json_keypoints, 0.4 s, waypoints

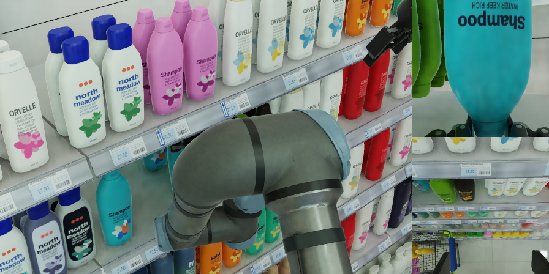R 377 -363 410, 47 0 -88, 0 -100 0, 87. L 696 -85 207, 99 -16 0, 16 99 0, 34. Camera -234 593 941, 64 -52 -56, -63 -78 0
{"right": {"points": [320.5, -362.9, 515.8, 377.4, -309.2, 410.1, 377.2, -416.5, 410.0]}, "left": {"points": [577.6, -65.7, 206.9, 700.4, -58.3, 207.2, 691.6, -111.9, 207.3]}}

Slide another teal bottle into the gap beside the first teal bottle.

{"left": {"points": [541.4, 16.3, 205.0, 660.1, 36.5, 205.4, 661.8, 16.2, 205.4]}}
